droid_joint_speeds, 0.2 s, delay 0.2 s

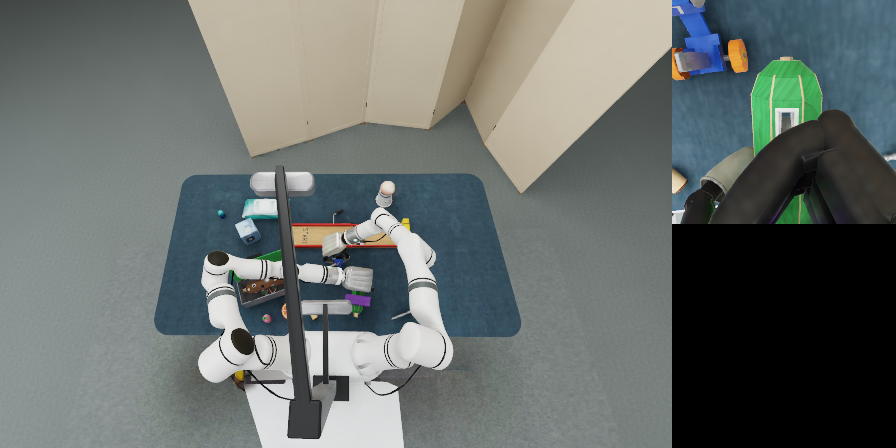R joints 77 -99 18 -32 -4 -54 -102, 357 -25 58, -53 -20 -82, 2 97 -25, 35, tips -18 94 121, -34 128 145, -32 80 87, -42 81 67, -56 83 55. L joints -62 -96 -32 -98 49 -4 91, 233 -96 121, -4 -1 -100, -15 -99 1, 43, tips -3 91 124, 13 133 146, 18 80 84, 35 78 77, 50 82 63. Camera -43 -29 1260, 43 1 -90, -2 -100 -2

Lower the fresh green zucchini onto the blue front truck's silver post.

[0.00, 0.00, 0.00, 0.00, 0.00, 0.00, 0.00, 0.82, 0.000, 0.000, 0.000, 0.000, 0.000, 0.000, 0.000, 0.000, 0.000, 0.000, 0.000, 0.000, 0.000, 0.000, 0.000, 0.57, -0.07, -0.39, 0.26, -0.04, -0.58, 0.33, 0.76, 0.000, 0.000, 0.000, 0.000, 0.000, 0.000, 0.000, 0.000, 0.000, 0.000, 0.000, 0.000, 0.000, 0.000, 0.000]
